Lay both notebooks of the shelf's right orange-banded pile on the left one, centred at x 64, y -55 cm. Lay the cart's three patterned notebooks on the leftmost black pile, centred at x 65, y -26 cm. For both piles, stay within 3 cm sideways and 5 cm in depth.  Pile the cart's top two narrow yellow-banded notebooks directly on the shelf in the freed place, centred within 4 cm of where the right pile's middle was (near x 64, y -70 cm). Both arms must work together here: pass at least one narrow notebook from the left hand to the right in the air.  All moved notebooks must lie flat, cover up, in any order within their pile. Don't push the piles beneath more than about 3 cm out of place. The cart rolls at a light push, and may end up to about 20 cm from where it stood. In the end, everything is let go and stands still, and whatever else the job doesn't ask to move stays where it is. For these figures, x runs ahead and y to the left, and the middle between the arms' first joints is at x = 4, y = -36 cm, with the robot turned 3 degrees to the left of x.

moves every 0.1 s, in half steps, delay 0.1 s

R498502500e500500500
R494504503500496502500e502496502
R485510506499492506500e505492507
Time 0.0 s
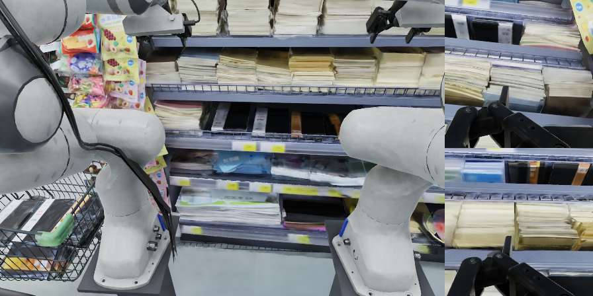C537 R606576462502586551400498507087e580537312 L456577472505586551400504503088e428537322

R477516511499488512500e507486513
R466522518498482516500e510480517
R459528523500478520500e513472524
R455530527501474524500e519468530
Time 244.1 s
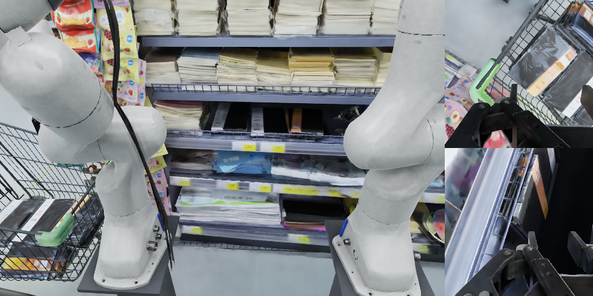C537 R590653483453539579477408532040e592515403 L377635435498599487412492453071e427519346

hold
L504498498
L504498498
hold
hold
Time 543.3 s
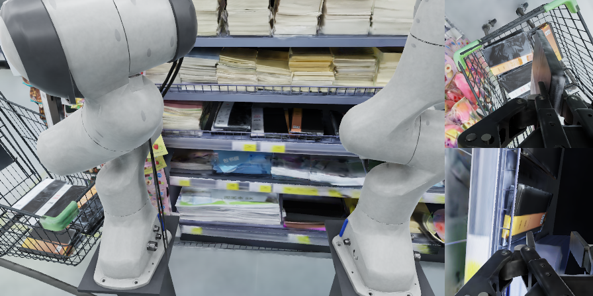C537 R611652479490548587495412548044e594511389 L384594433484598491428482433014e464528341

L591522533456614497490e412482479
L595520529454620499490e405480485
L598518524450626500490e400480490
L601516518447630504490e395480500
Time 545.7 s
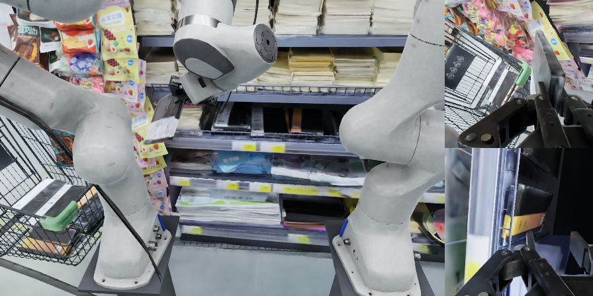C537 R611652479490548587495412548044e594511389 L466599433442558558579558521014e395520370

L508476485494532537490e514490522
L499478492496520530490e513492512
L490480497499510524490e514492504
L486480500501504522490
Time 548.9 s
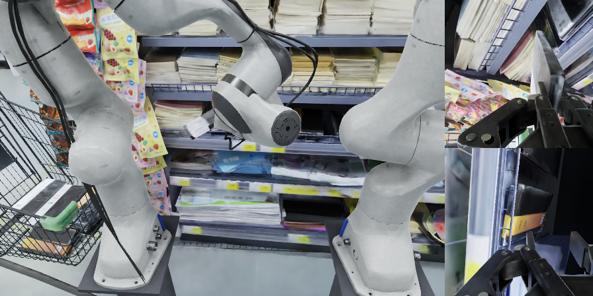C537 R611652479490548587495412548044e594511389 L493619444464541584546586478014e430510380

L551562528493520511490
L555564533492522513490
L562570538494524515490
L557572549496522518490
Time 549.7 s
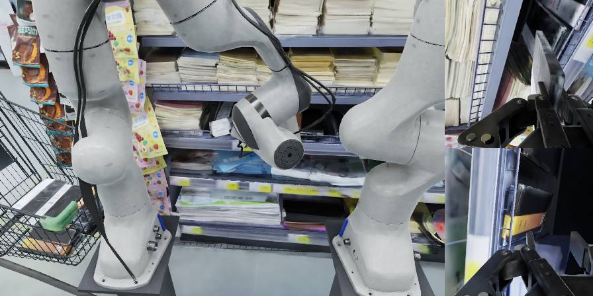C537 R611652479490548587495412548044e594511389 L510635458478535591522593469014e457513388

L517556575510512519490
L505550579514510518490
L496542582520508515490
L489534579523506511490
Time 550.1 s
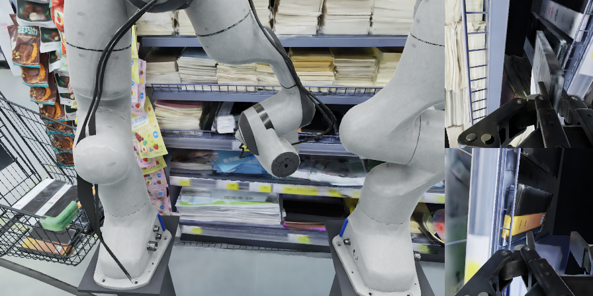C537 R611652479490548587495412548044e594511389 L513643470482528594508596473014e470519394

L489526559519504506490
L484522548518504502490
L483516538516506498490
L482510534517506496490
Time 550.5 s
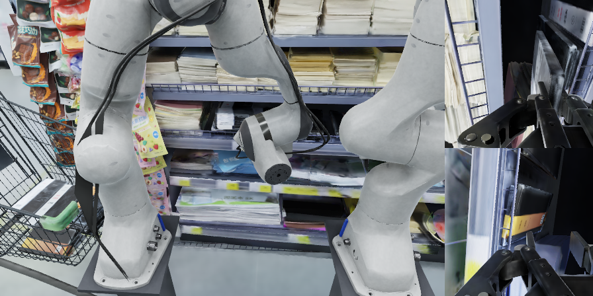C537 R611652479490548587495412548044e594511389 L512647480484518597500598482014e479525398

L480508530515504494490
L481506524513504493490
L482504520511504493490
L482502518511502493490
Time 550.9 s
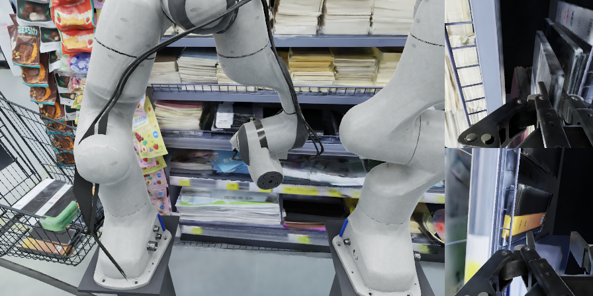C537 R611652479490548587495412548044e594511389 L511649484487511599498599489014e484529400

L482500518509502493490
L482500518509502493490
L482500516507502495490
L483498510505500495490
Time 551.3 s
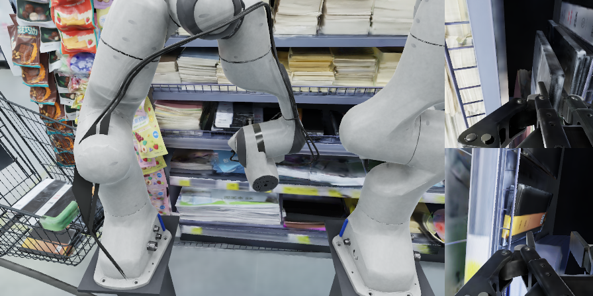C537 R611652479490548587495412548044e594511389 L510650487489507599498600493014e486531402

L485496504505500493490
L486494500503498492490
L488492501503500492490
L486492498503498492490
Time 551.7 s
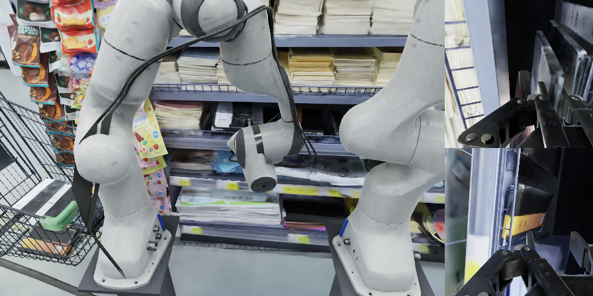C537 R611652479490548587495412548044e594511389 L510651488489506599497600494014e487532402

L486492498501500494490
L488494497
L491494493
L495496491
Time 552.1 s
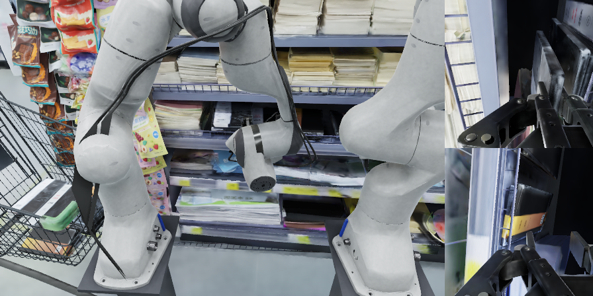C537 R611652479490548587495412548044e594511389 L509651489489505599500600495014e487532402

L499494492
L501494494
L500494498
L500494500
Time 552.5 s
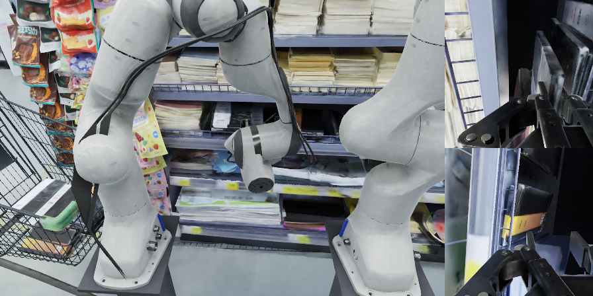C537 R611652479490548587495412548044e594511389 L508651488490505599500600495014e487532401

hold
hold
hold
L500504502
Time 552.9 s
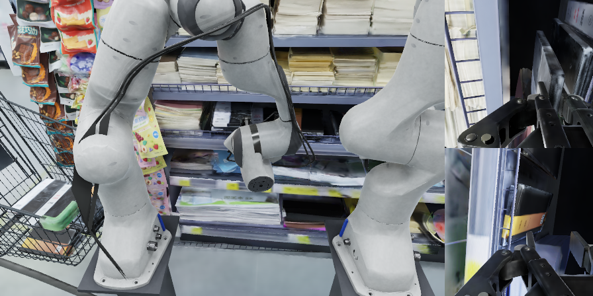C537 R611652479490548587495412548044e594511389 L508649488490505599501600495014e486531401

L500506502
L500506502
L500506502
L500504502
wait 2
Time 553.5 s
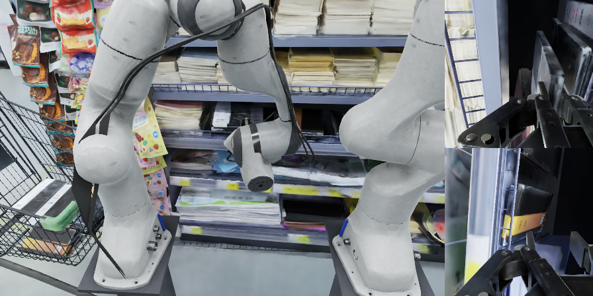C537 R611652479490548587495412548044e594511389 L508650488490506599501600494014e486531401

hold
L500508530502504500490
L501514561504508500490
L498520584504512500490
L494526598504512498490
L497530594504510496490
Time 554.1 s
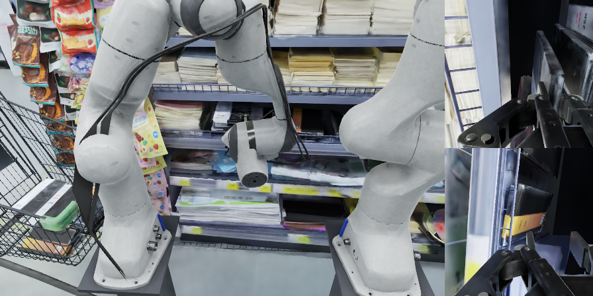C537 R611652479490548587495412548044e594511389 L508650495495505600498600495014e486532404

L502532583505508495490
L509530563503508494490
L514530550501506494490
L513526542499504494490
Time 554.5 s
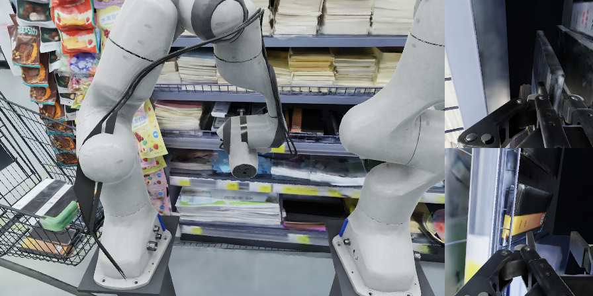C537 R611652479490548587495412548044e594511389 L506652506499504600497600496014e487535409

L512524538499502492490
L510520533499502492490
L508520531499502492490
L507518523499500494490
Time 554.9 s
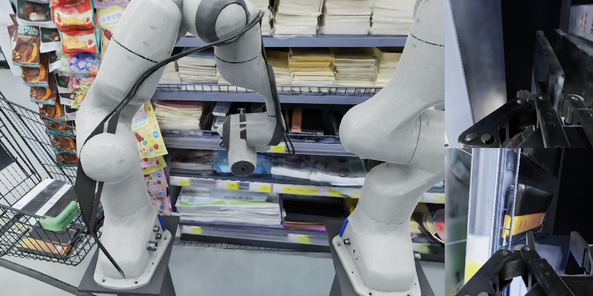C537 R611652479490548587495412548044e594511389 L507654511501505600497600495014e487537412

L508520521495500493490
L508524519491500493490
L508526519489500495490
L506520517491500495490
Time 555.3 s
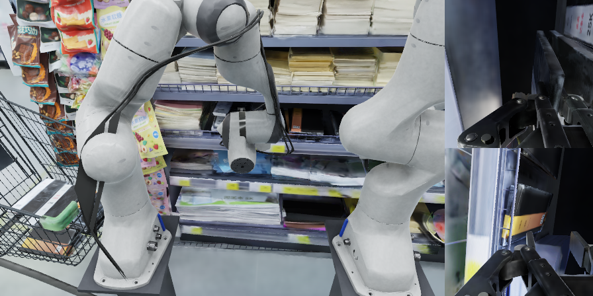C537 R611652479490548587495412548044e594511389 L507655513502507600497600493014e487537413

L506512515495498495490
L507506511
L507504507
L507504505
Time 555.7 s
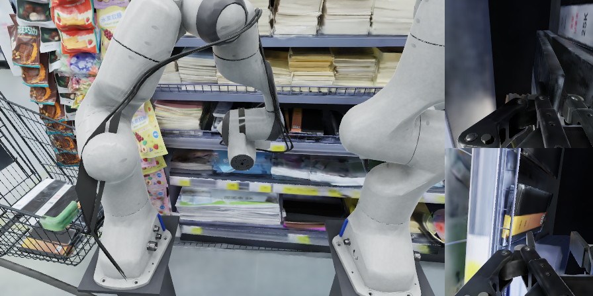C537 R611652479490548587495412548044e594511389 L507657514501511599498599489014e486537414

L505504505
L505504505
L504504504
L500504502
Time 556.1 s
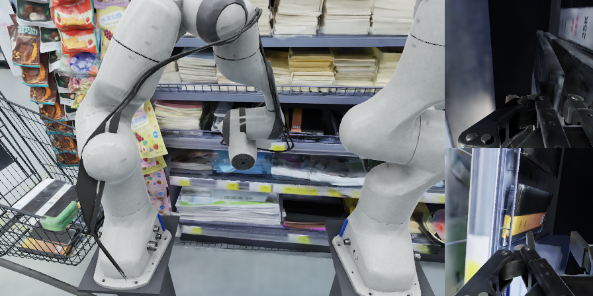C537 R611652479490548587495412548044e594511389 L508657515502511599498599489014e486537414

L498506502
L498506500
L498506500
L498506500
L498506500
L498506500
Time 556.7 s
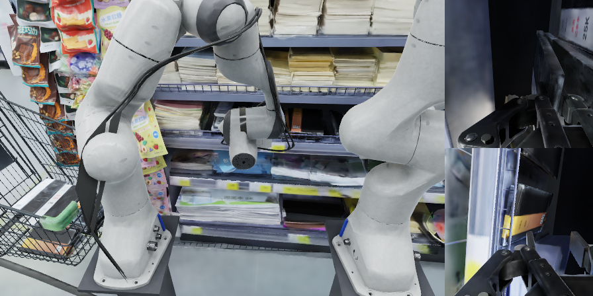C537 R611652479490548587495412548044e594511389 L508657515501511599499599489014e486537414

L498504500
L500504500
L500502498500500500514
L500498496498500500507
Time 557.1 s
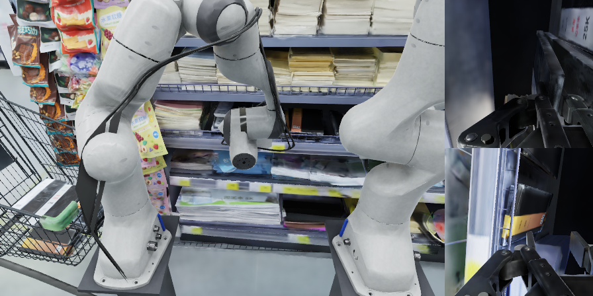C537 R611652479490548587495412548044e594511389 L508657515501511599500599489014e486537414

L499500494494502499510
L499510488490502501500
L498514484484502502500
L500510482484502502500
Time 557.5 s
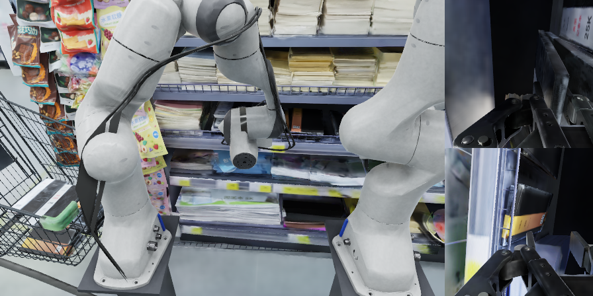C537 R611652479490548587495412548044e594511389 L508657515500512599500599488024e486537414

L503504478482502502500
L503504472480502502500
L502504466478504501505
L500502464479504504505
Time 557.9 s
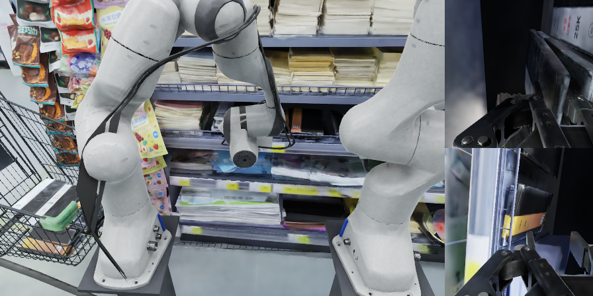C537 R611652479490548587495412548044e594511389 L508659514500516599501599484024e485536414

L501504458479504504505
L500508450481504504500
L501502442485506504500
L500498434485504504500
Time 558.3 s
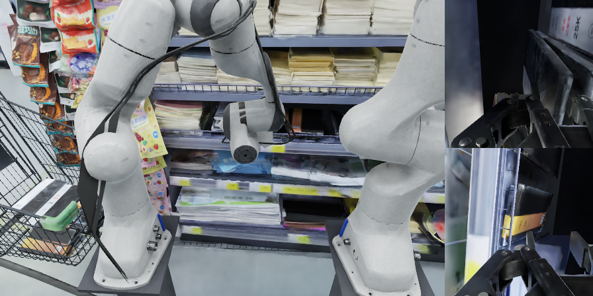C537 R611652479490548587495412548044e594511389 L508659514500520598502598480030e483534414

L499498437487504505500
L497484423489504505506
L496472413489506507506
L497474421491506507500
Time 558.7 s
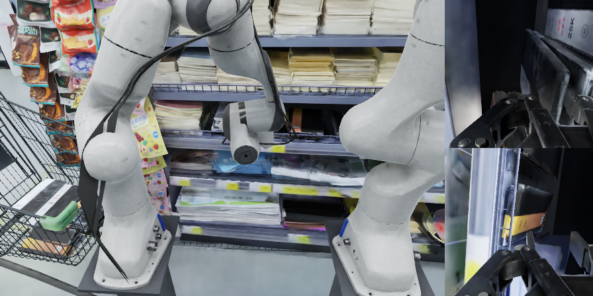C537 R611652479490548587495412548044e594511389 L508658510500522597503597478034e482532412

L496478433491506505500
L495476455495504505500
L493476471495502505500
L493478477497502506500
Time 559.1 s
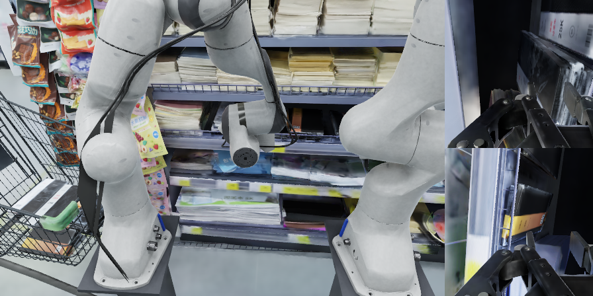C537 R611652479490548587495412548044e594511389 L509658503501525597502597475036e480530410

L494480479498502504500
L496482479
L498484484
L501490490
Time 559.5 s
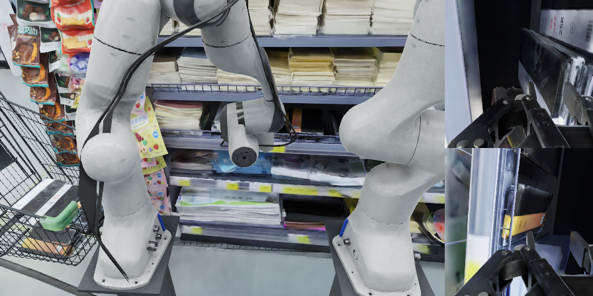C537 R611652479490548587495412548044e594511389 L508656502501525597500597475036e479528409

L500496496
hold
L502504504
L501506506
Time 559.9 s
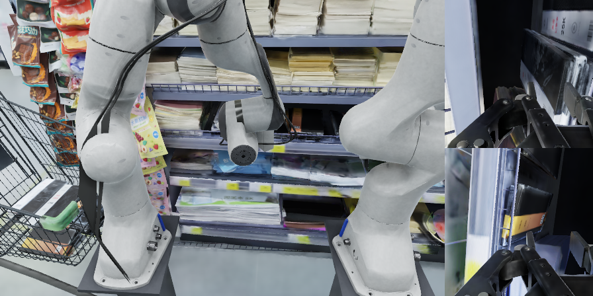C537 R611652479490548587495412548044e594511389 L508654500501526597500597474036e476526407

L501506506
L501506506
L501506506
L501506506
L501506506
L501506506
L502482466498498500506
L501458428498496498506
L492436396495488495508
L481414375493484491500
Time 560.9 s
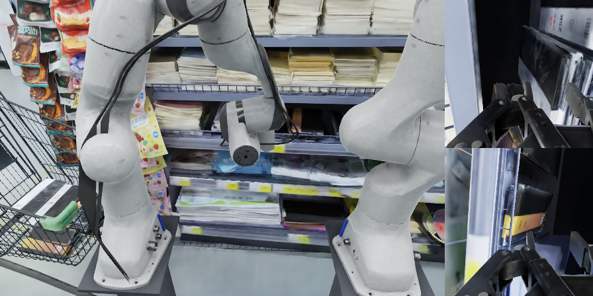C537 R611652479490548587495412548044e594511389 L507654497498527596501596473043e475525406

L462406383491478489500
L444406397489472487500
L437416418491474487500
L432422426491472487500
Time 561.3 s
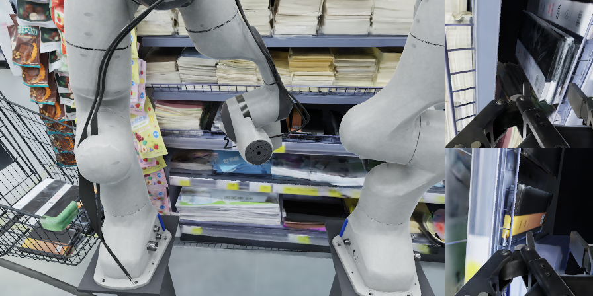C537 R611652479490548587495412548044e594511389 L505646482487534593511594468046e465517397

L430428425489470487500
L436436430491474489500
L436434428491474487500
L432432426491472487500
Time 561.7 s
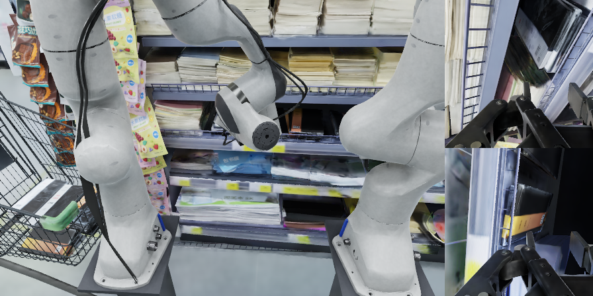C537 R611652479490548587495412548044e594511389 L498639472475542587523590463046e451512392

L432434431493472489500
L432432429493472489506
L428432429493470489506
L431436433493474491500
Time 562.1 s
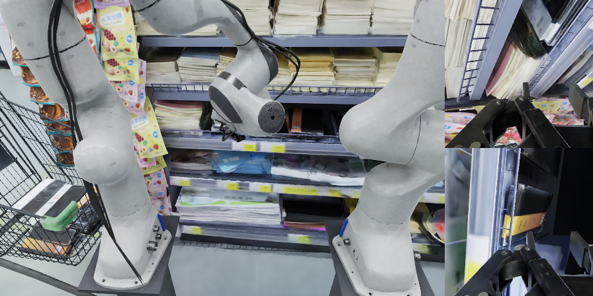C537 R611652479490548587495412548044e594511389 L492633464466549580535586462047e440510387

L430436431491472491500
L426436429491470489500
L429442433493472489500
L427440433493472489500
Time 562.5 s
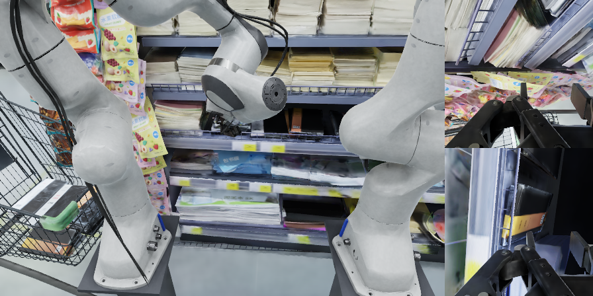C537 R611652479490548587495412548044e594511389 L484625453456558569548580464052e424510383

L426442431491472489500
L429446435491474491500
L427444433491472491505
L426444431491470489505
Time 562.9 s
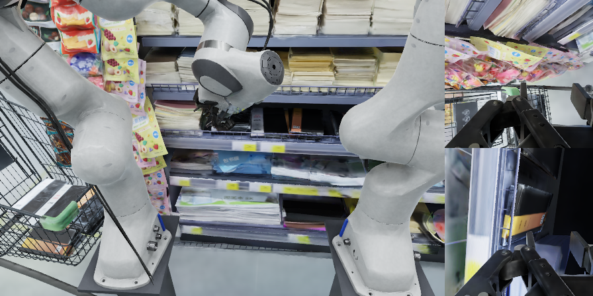C537 R611652479490548587495412548044e594511389 L477618444450565557559574467052e410513379

L429448437493472491500
L431446435491472489500
L429446433491470489500
L433448438493472491500
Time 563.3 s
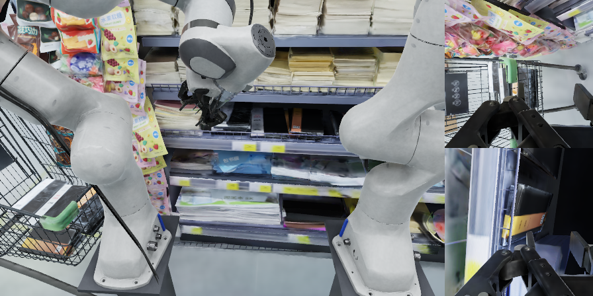C537 R611652479490548587495412548044e594511389 L469612434447572544569567472057e398518377

L433444438493470491500e413556488
L435446438493468491500e419556488
L438448442495468491500
L451462458499476494500
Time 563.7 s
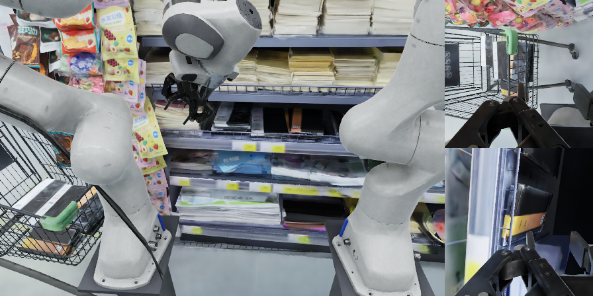C537 R611652479490548587495412548044e594511389 L462605425446578531576561477057e387524374

L456468465499478494505
L457472469500478496505
L459474471500478498500
L461476475500478498500
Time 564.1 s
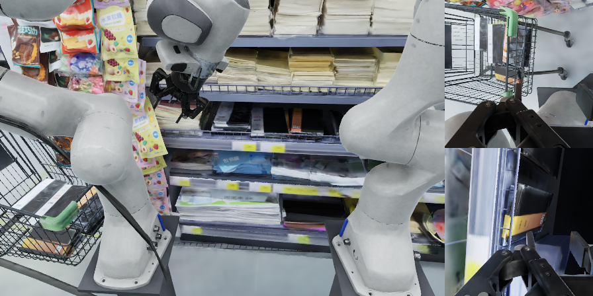C537 R611652479490548587495412548044e594511389 L458602420448582524580557481062e381529373

L464478480500480500500
L466480482502482500500
L466482484502482502500
L468482484502484502500
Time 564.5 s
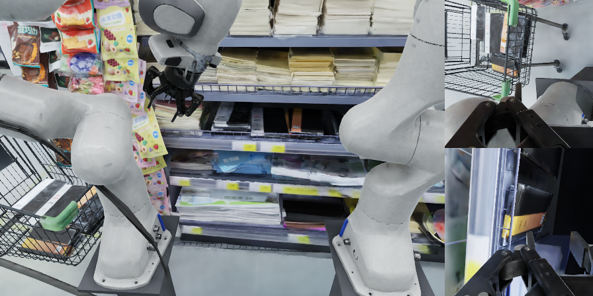C537 R611652479490548587495412548044e594511389 L456599416449584519583554485062e378532372

L467482486502484502500
L469484488504486504500
L473488493504486504500
L474490495504488504500
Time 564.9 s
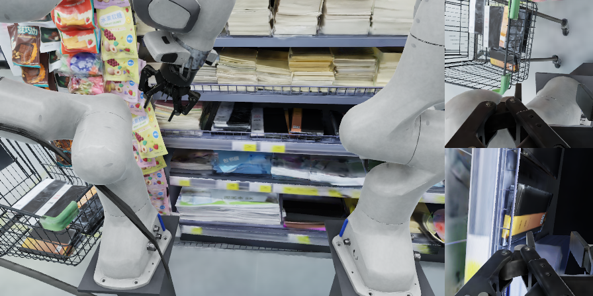C537 R611652479490548587495412548044e594511389 L454598414450585516584552486062e376534371

L476492497505490507500e496504504
L478492497505490507500e495504505
L478492497505490507500
L484494500504494504500
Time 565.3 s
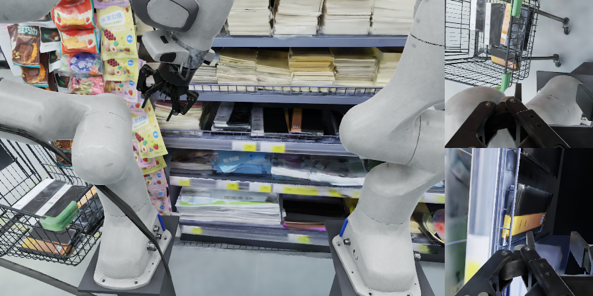C537 R611652479490548587495412548044e594511389 L453597414449585515584553489062e376535370

L490494501
L496496502
hold
hold
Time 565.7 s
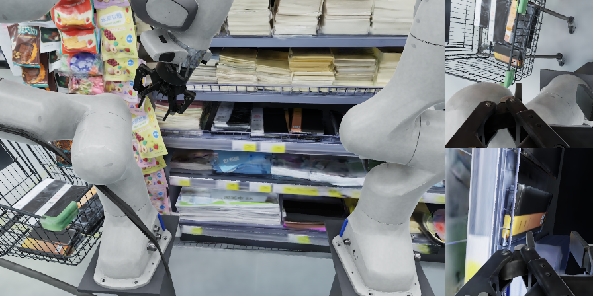C537 R611652479490548587495412548044e594511389 L451597413447584514584554492062e376535371

hold
L500500504
L500500504
hold
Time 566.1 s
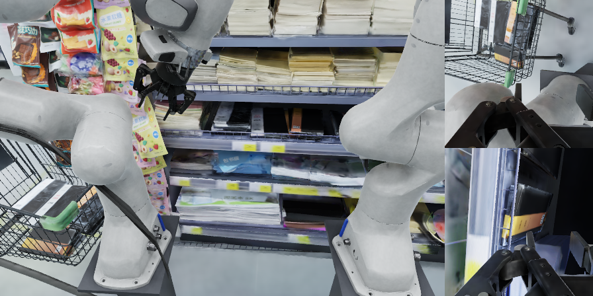C537 R611652479490548587495412548044e594511389 L451597414447584515584554491062e375535371

hold
L500502502500498500500e500500496
L498506502500490498500e503498490
L496510502500478496500e507498479
L494516501501464492500e512496465
